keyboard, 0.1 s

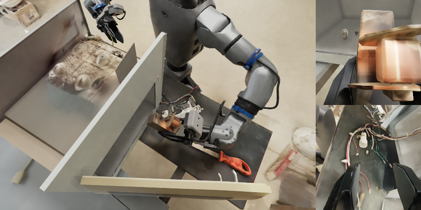R -151 480 527, 58 38 -72, -40 -64 -66, 40. L 19 474 171, -96 15 23, 24 7 97, 35. Camera 581, 1 89 46, 100 -1 0

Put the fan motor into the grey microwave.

L> a19 f9 w8 l3 x35
